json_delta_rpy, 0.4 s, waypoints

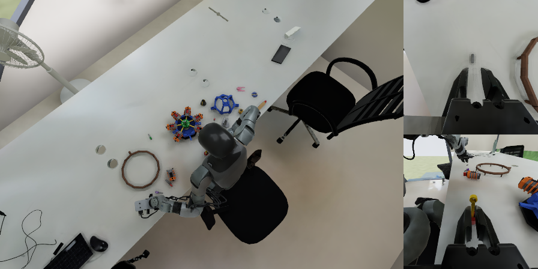R 103 -7 53, 12 95 -28, 99 -13 0, 5. L 128 466 34, 38 59 -71, 85 -52 2, 22. Camera -76 196 1235, 23 -20 -95, -68 -74 -1

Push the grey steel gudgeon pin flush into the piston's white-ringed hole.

{"right": {"position": {"x": 0.1, "y": 0.0, "z": -0.1}, "rotation": {"roll": 0.0, "pitch": 0.0, "yaw": 0.1}, "grip": 0.00}, "left": {"position": {"x": 9.4, "y": 22.3, "z": -27.4}, "rotation": {"roll": 0.8, "pitch": 0.1, "yaw": -0.5}}}
